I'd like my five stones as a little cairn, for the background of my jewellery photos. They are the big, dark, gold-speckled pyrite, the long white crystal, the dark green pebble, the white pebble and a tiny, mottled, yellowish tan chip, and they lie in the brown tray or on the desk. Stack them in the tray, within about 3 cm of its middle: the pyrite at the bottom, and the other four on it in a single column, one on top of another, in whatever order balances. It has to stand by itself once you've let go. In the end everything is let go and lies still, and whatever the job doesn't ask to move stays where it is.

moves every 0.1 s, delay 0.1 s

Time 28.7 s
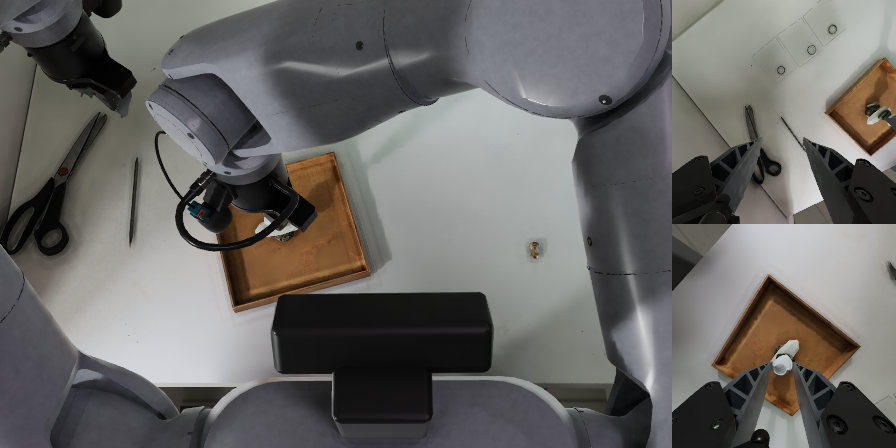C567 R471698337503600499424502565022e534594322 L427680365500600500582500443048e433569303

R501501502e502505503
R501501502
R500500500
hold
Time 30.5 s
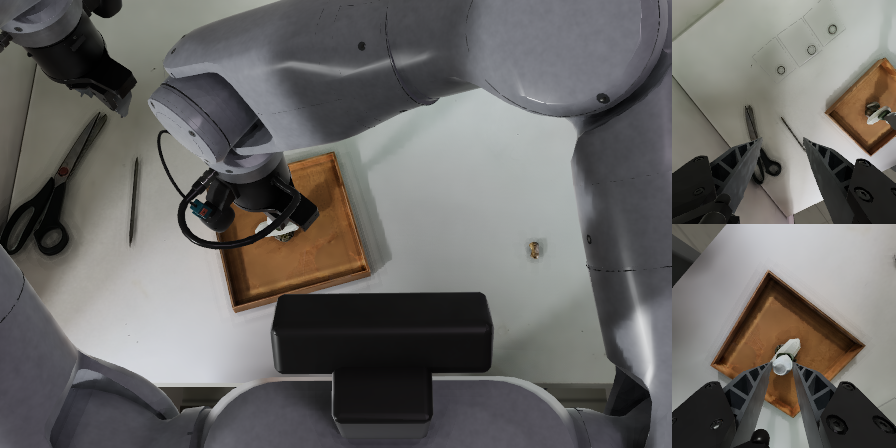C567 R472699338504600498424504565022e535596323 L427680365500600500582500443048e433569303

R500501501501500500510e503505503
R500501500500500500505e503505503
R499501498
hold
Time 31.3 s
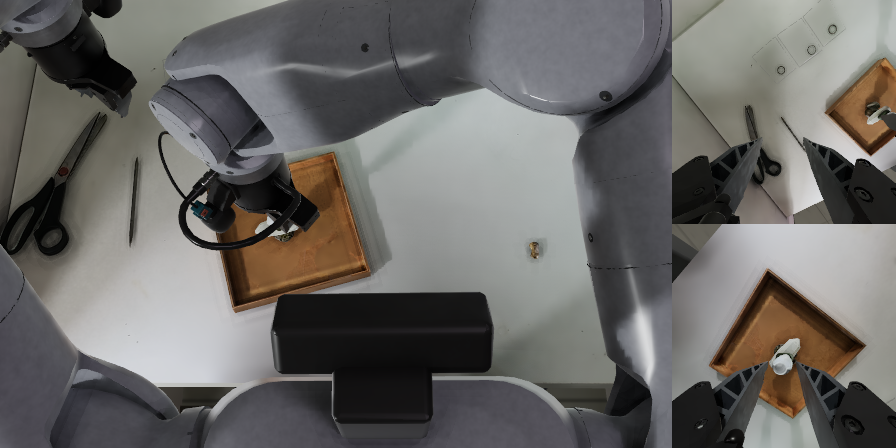C567 R472700338504600499424503565032e535597323 L427680365500600500582500443048e433569303

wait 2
R500497500
R500494500
R500489500
R500485500
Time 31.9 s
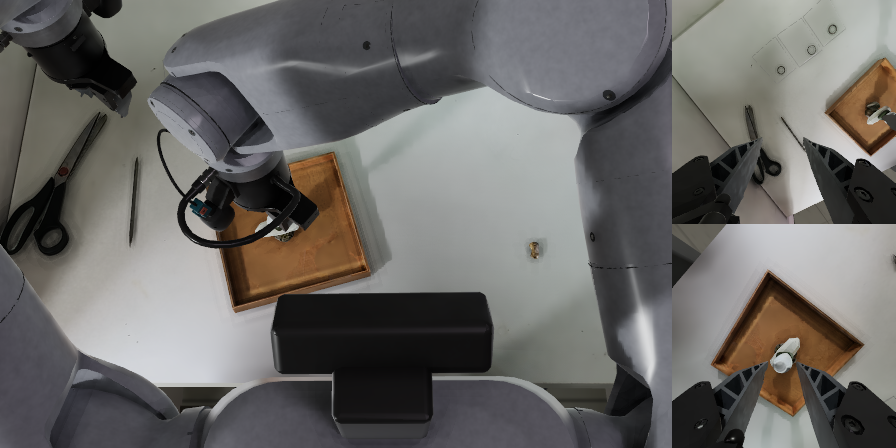C567 R472698338504600499424504565032e536596323 L427680365500600500582500443048e433569303

R504487500501499500500
R509489500500497500500
R519494498500494500500
R527497498500493501500
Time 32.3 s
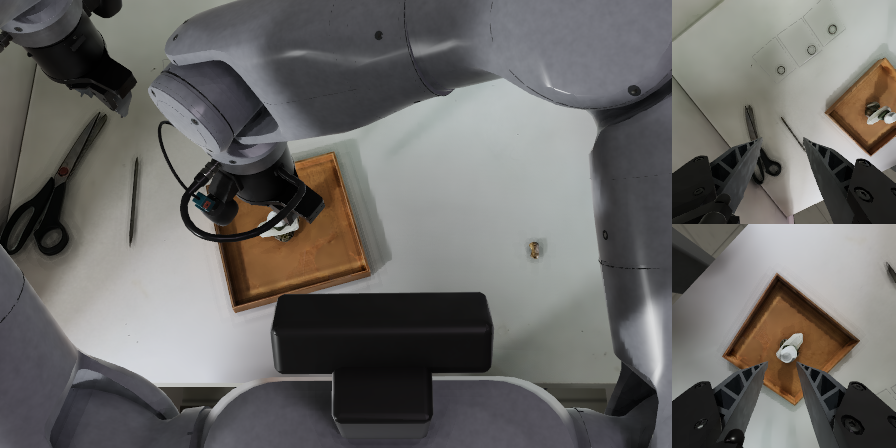C567 R475694337504600499422504562032e539593322 L427680365500600500582500443048e433569303

R539499496500490501495
R547499497500488501495
R554500495500487501495
R558500494500486501500e541479483
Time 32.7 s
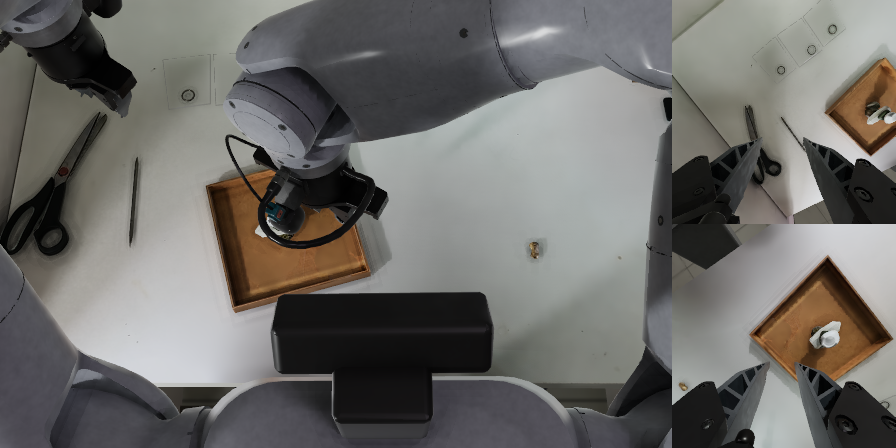C567 R491694335502600499412503548027e553588320 L427680365500600500582500443048e433569303

R561502493500485501495e541479479
R563503495501484500500
R561507493500485500500
R559510492499486501500
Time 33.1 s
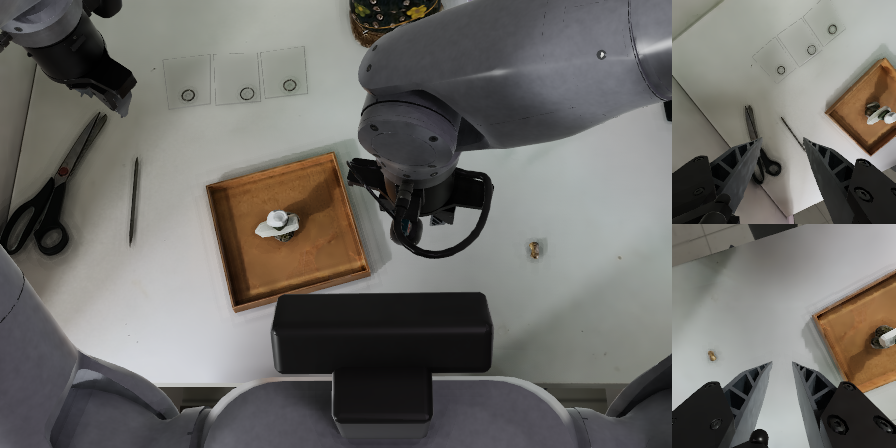C567 R515696333502600500403502524022e570582313 L427680365500600500582500443048e433569303

R554512491499487502500
R549512492499488502500e531497478
R540511493499491501500e522497482
R535509495500493500500
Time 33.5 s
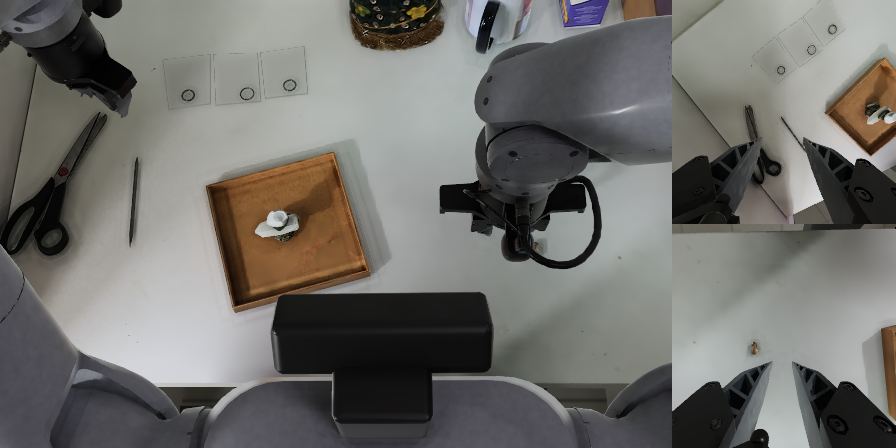C567 R536701331500600500400500503022e585582305 L427680365500600500582500443048e433569303

R522507495500495501500
R513504496499498501500
R506501498
R502500499
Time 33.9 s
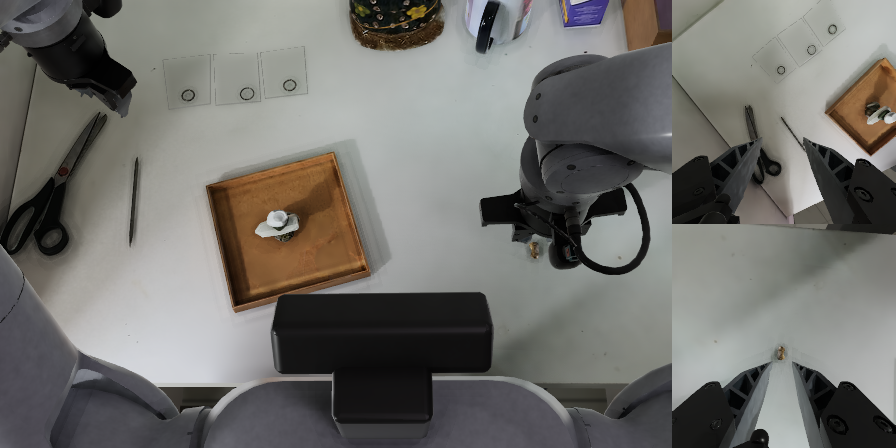C567 R545703329500600500400500496022e590583301 L427680365500600500582500443048e433569303

hold
hold
R500504500
R501508500
R501513499500501500500
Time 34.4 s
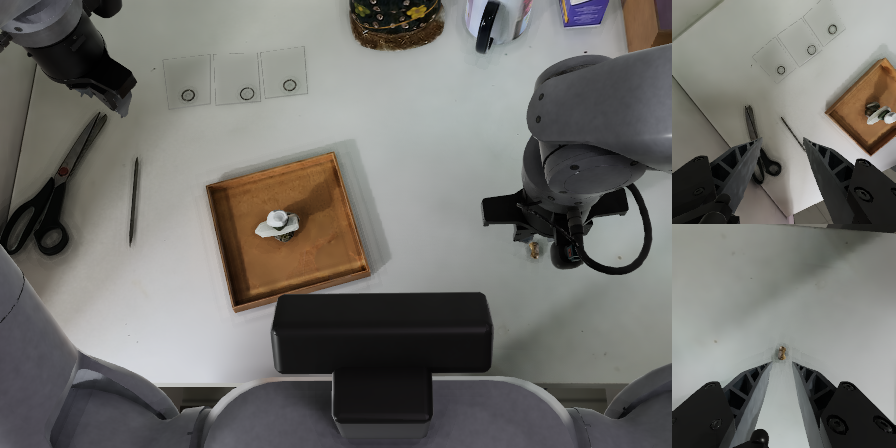C567 R545704330500600500400500496022e591584302 L427680365500600500582500443048e433569303

R501517499500502500500
R501515498
R501512498499501499500
R501507499
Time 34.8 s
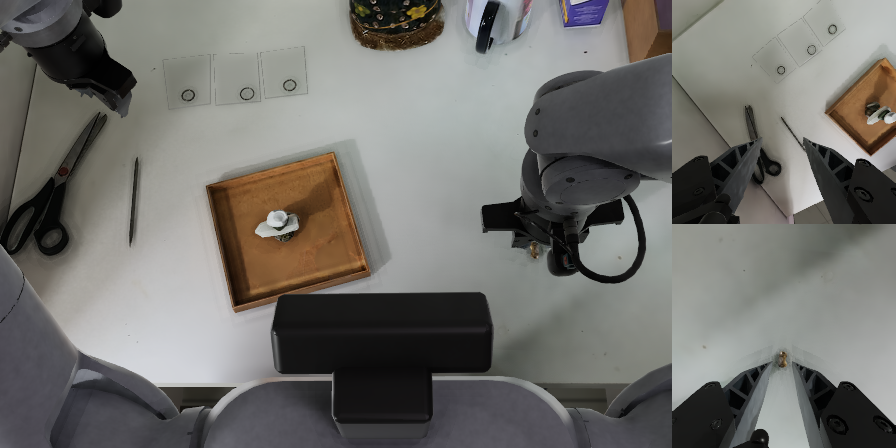C567 R545709330500600500400500499022e590586305 L427680365500600500582500443048e433569303

R500504499
R500502500500500500486
R500501500500500500486
R500500500500500500494
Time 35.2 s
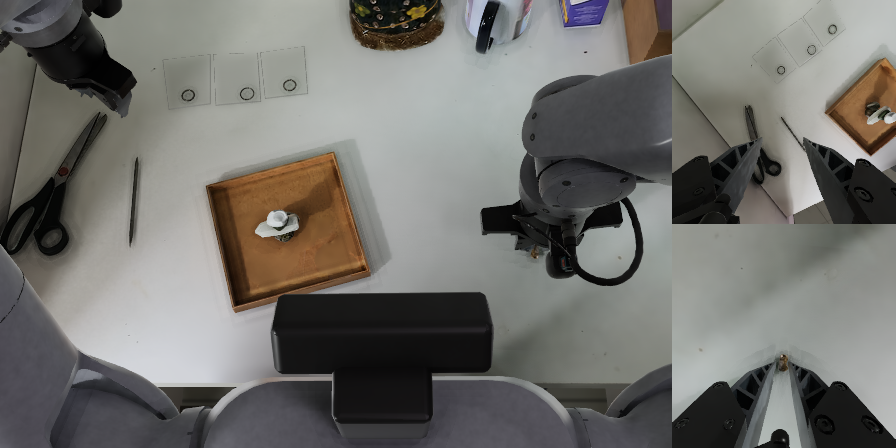C567 R546711330500600500400500499012e590587306 L427680365500600500582500443048e433569303

hold
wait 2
R500496500
R499491500
R493482501500501500500
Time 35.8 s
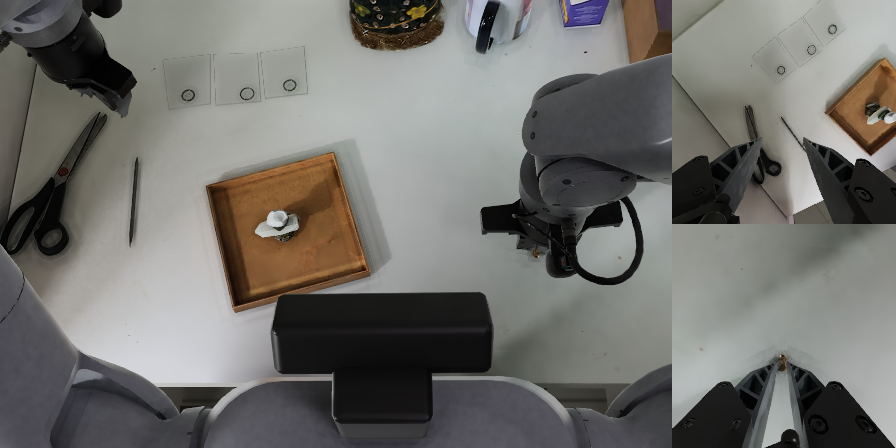C567 R546710329500600500400500499010e589586305 L427680365500600500582500443048e433569303

R487474502
R477469505501502500500
R469467506501503499500
R460470509502503499500
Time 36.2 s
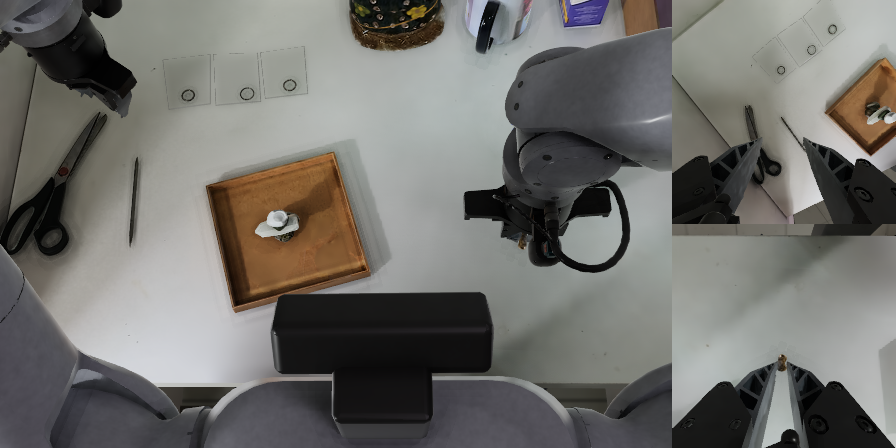C567 R539700329500600498400500504010e586581303 L427680365500600500582500443048e433569303

R454474509502503499500
R448484509501503498500e450486513
R444492509501504498500e443491517
R442498508501504498500
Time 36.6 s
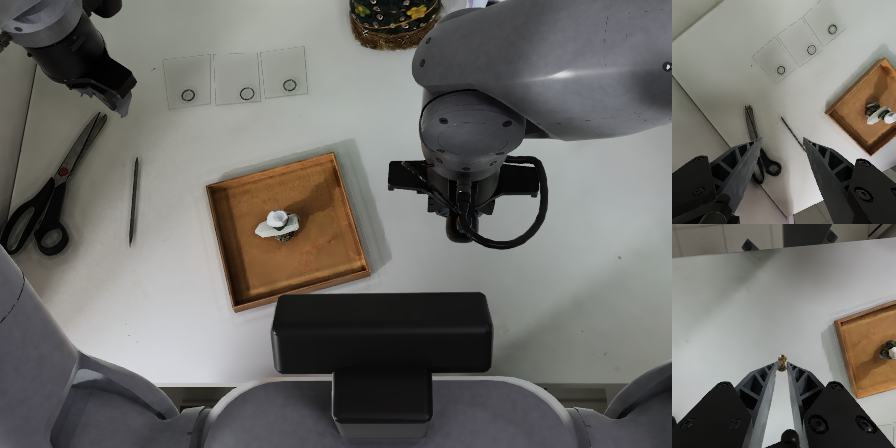C567 R519691333500600499401500512010e571576307 L427680365500600500582500443048e433569303

R441501507500504498500
R441502506500505498500
R442503505500505499500
R447505504500504499500e450511506
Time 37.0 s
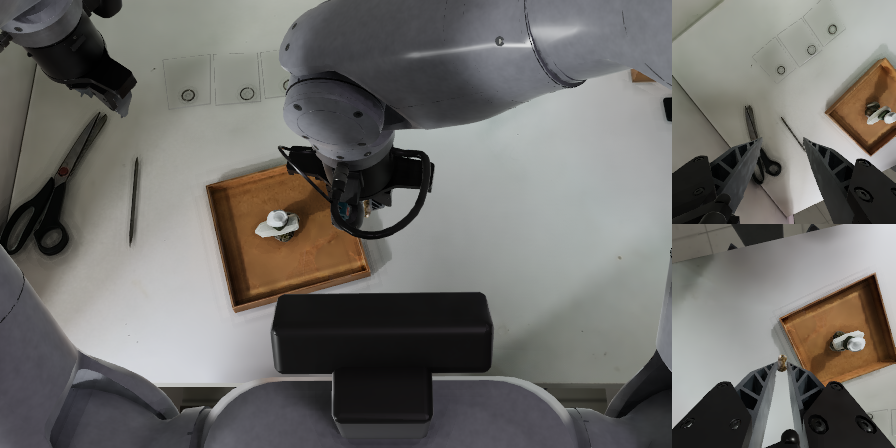C567 R495690336502600500402502521010e550578313 L427680365500600500582500443048e433569303

R452508504500503499500e453513503
R461509504501502498500
R466510501500503499500
R477508500
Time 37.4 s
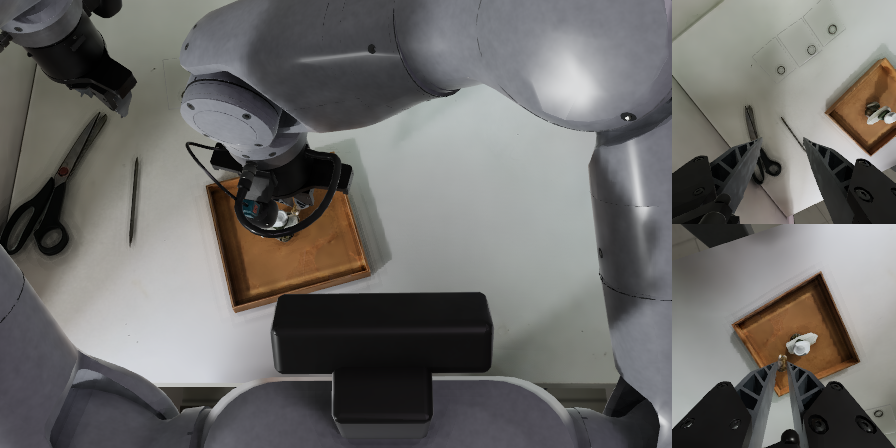C567 R477693339503600500404503528010e534583315 L427680365500600500582500443048e433569303

R485506499
R493504499e500511507
R498505498e505511508
R499503497
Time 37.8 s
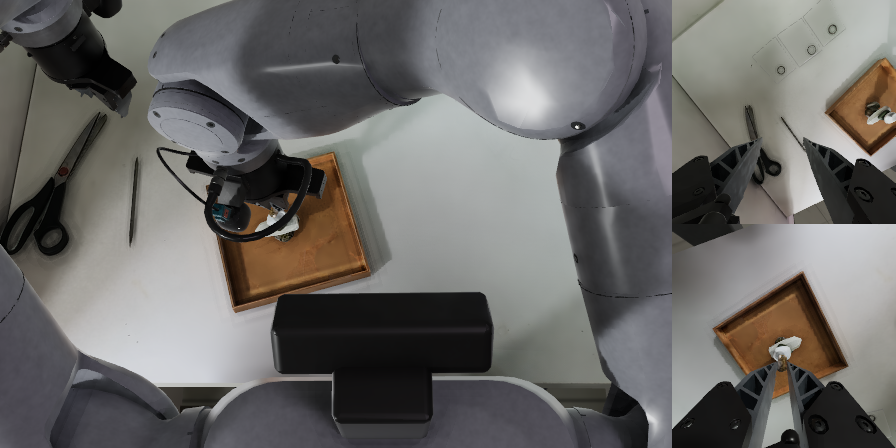C567 R472695339504600500404504528010e530588317 L427680365500600500582500443048e433569303

hold
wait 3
R500501499
R500503498
R500503498
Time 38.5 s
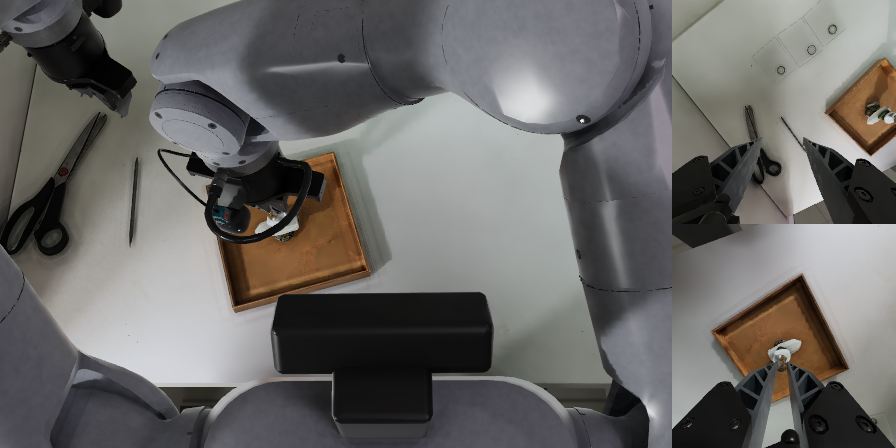C567 R472696338504600500404504528010e531589318 L427680365500600500582500443048e433569303

R500503499
R500503500e505508506
R500502500e506509507
R499501498499501501510
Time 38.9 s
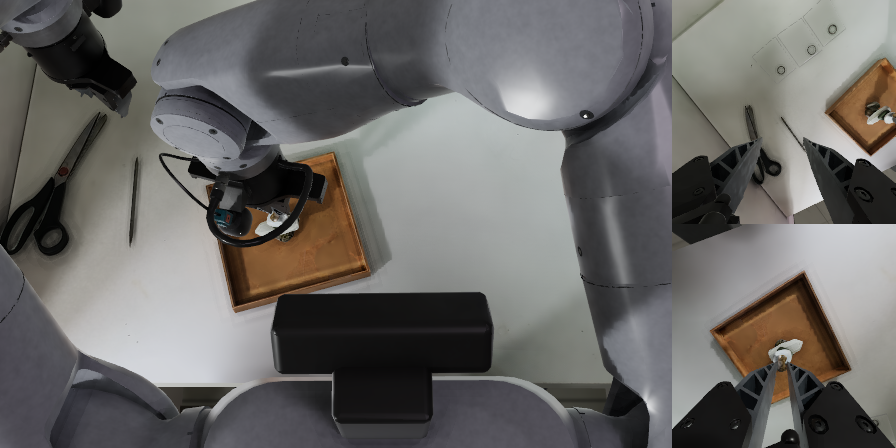C567 R472697338504600500404504528010e531590319 L427680365500600500582500443048e433569303

R499501500500501500510
R499500500500500500507
hold
hold
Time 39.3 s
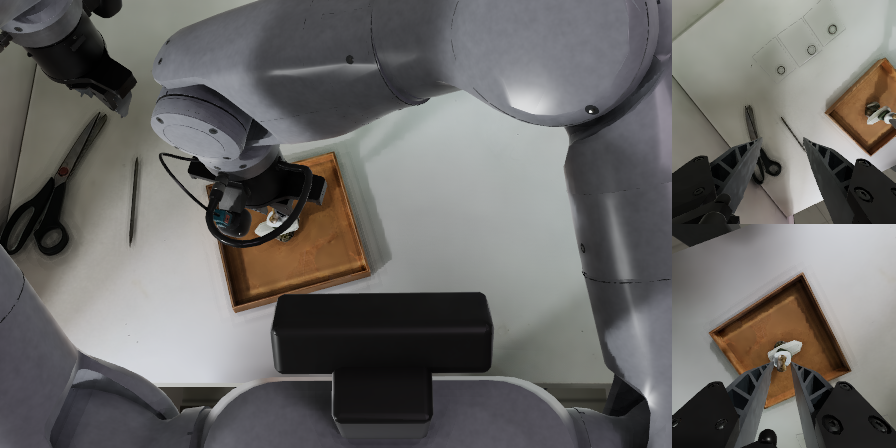C567 R472697338504600500404504529019e532591320 L427680365500600500582500443048e433569303

hold
R500497500
R500495500
R500488500
R500483500
R503478502500500501510
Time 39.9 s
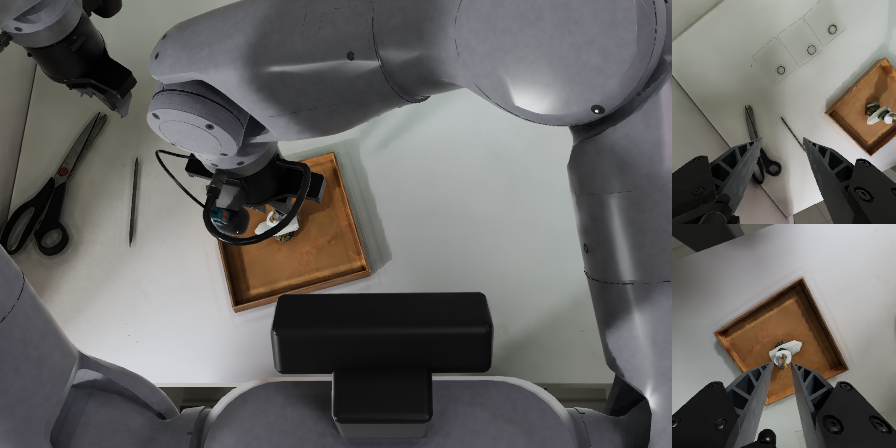C567 R472694338504600499404504529019e533590319 L427680365500600500582500443048e433569303

R506476503500500501510e514490498
R512475505501501501523
R517475505501501502519
R521476505501500502522
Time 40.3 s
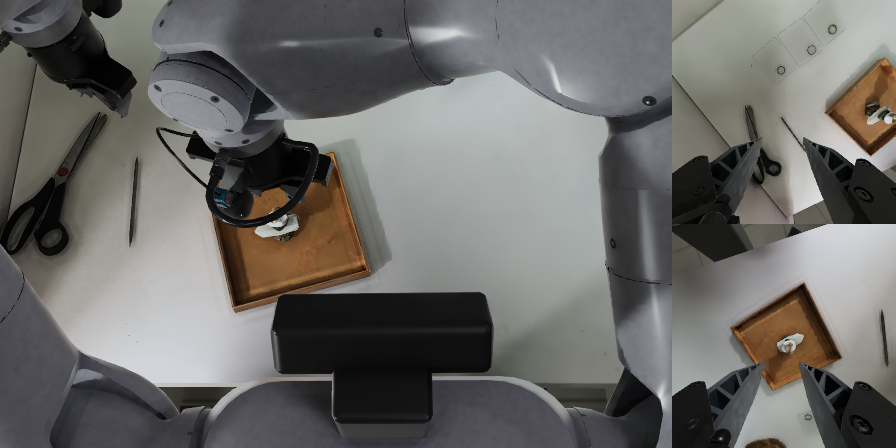C567 R475685338503600499404503529041e539586318 L427680365500600500582500443048e433569303

R521479506501500502514
R516485505500501502508
R511490504
R506495502
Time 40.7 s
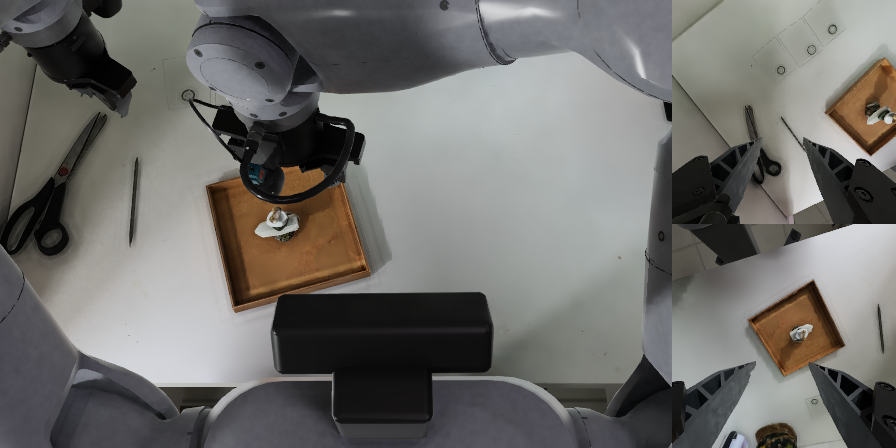C567 R482678340500600500404500529060e547581316 L427680365500600500582500443048e433569303

R503498501
hold
hold
hold
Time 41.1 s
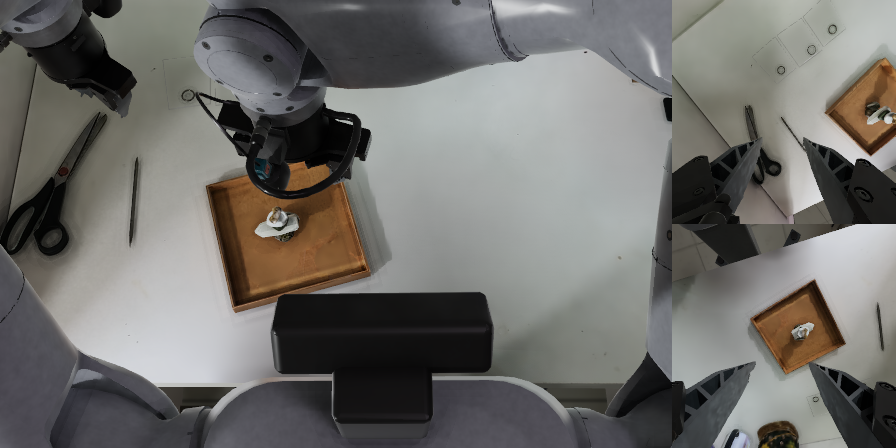C567 R483677340500600500404500529060e549581316 L427680365500600500582500443048e433569303

hold
hold
hold
hold
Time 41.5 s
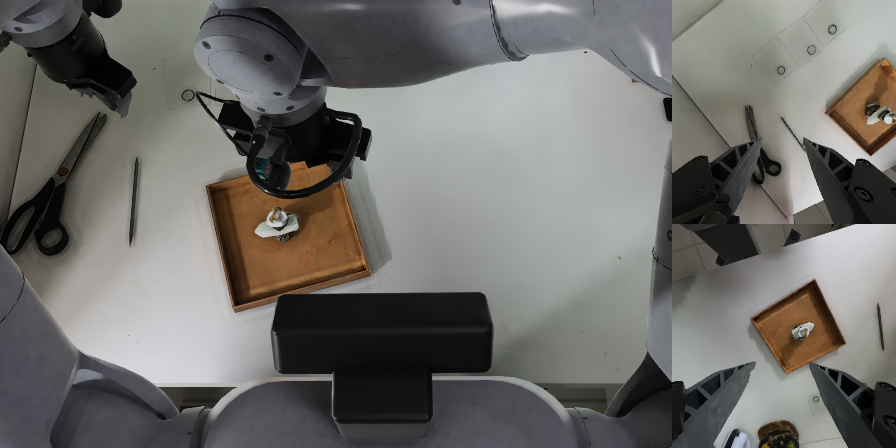C567 R483677340500600500404500529060e549581316 L427680365500600500582500443048e433569303

hold
hold
hold
hold
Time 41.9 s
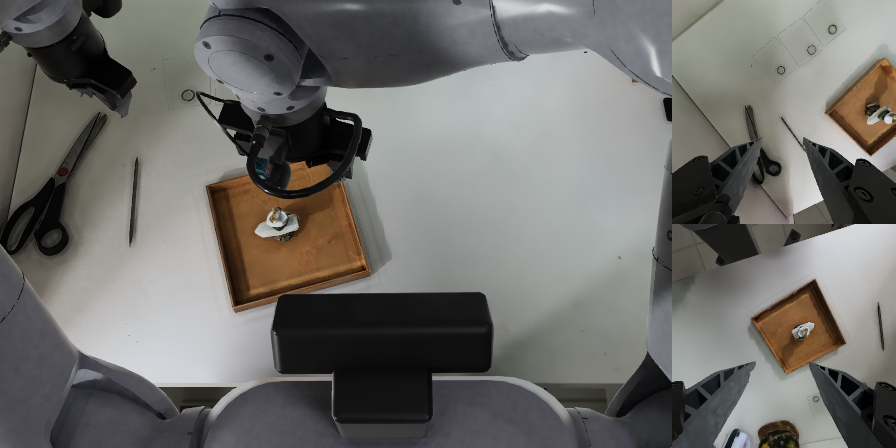C567 R483677340500600500404500529060e549581316 L427680365500600500582500443048e433569303

hold
hold
hold
hold
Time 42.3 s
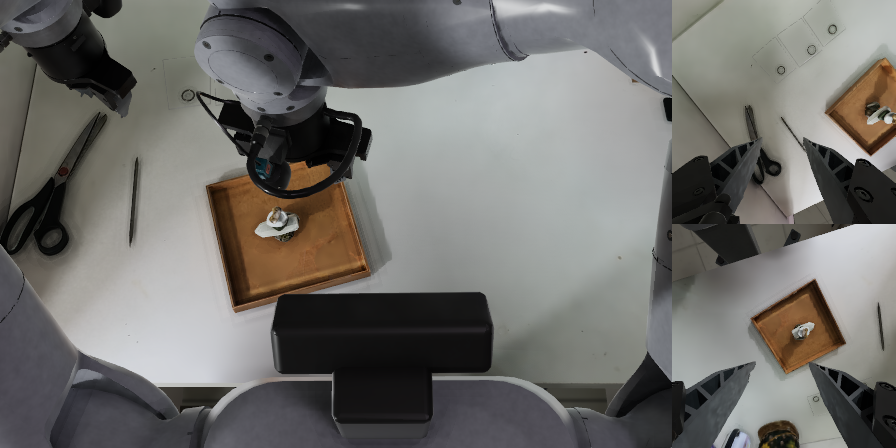C567 R483677340500600500404500529060e549581316 L427680365500600500582500443048e433569303

done
